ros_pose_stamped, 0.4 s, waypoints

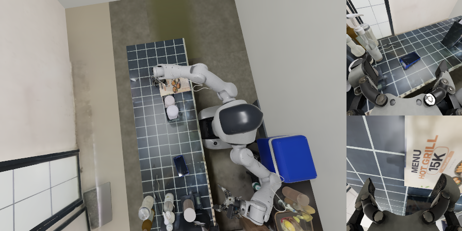R 527 -470 59, 15 3 -99, -99 -8 -15, 121. L 256 439 381, 88 -40 -26, -41 -91 1, 121. Camera 449 17 1332, -1 -13 -99, -99 15 -1
right_pose: {position: {x: 0.5267, y: -0.4699, z: 0.0589}, orientation: {x: -0.732, y: 0.677, z: -0.046, w: 0.061}}
right_gripper: {position: 0.1206}
left_pose: {position: {x: 0.2561, y: 0.4395, z: 0.3808}, orientation: {x: 0.775, y: -0.166, z: 0.595, w: 0.132}}
left_gripper: {position: 0.1206}

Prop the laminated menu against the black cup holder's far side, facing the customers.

right_pose: {position: {x: 0.5278, y: -0.4671, z: 0.0558}, orientation: {x: -0.730, y: 0.680, z: -0.046, w: 0.052}}
